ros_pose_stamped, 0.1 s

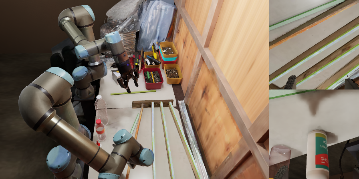R 241 -266 124, -61 43 -67, -58 -82 0, 80. L 383 -4 362, 33 -34 -88, 71 70 0, 62. Camera 354 -769 1115, 4 71 -71, 100 -4 1
right_pose: {position: {x: 0.2407, y: -0.2664, z: 0.1243}, orientation: {x: -0.870, y: 0.275, z: 0.390, w: 0.125}}
right_gripper: {position: 0.0802}
left_pose: {position: {x: 0.3831, y: -0.0036, z: 0.3616}, orientation: {x: 0.372, y: 0.895, z: -0.095, w: 0.226}}
left_gripper: {position: 0.0620}

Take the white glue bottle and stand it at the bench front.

finished: true
